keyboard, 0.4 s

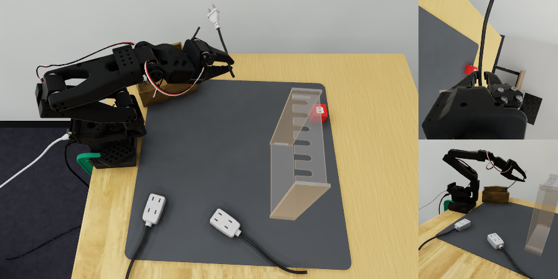R 36 424 372, 82 46 35, 38 -88 28, 7. Camera 578, 0 89 45, 100 0 0

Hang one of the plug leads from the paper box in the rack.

> d26 f17 s43 i31 e21 l6 x7
